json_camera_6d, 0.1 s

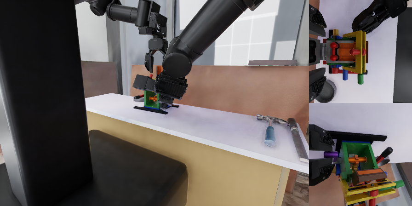R 49 -6 742, -2 21 98, 28 -94 20, 15. L 17 -151 805, -1 98 22, -85 -12 52, 67. Camera 231, 0 -97 -25
{"right": {"position": [0.049, -0.006, 0.742], "rotation": [-0.959, -0.279, 0.042, 0.282, -0.938, 0.204], "gripper": 0.015}, "left": {"position": [0.017, -0.151, 0.805], "rotation": [-0.530, 0.184, -0.828, -0.848, -0.121, 0.516], "gripper": 0.067}}

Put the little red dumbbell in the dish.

{"right": {"position": [0.049, -0.006, 0.742], "rotation": [-0.959, -0.279, 0.042, 0.282, -0.938, 0.203], "gripper": 0.012}, "left": {"position": [0.017, -0.145, 0.806], "rotation": [-0.533, 0.177, -0.827, -0.846, -0.122, 0.519], "gripper": 0.068}}
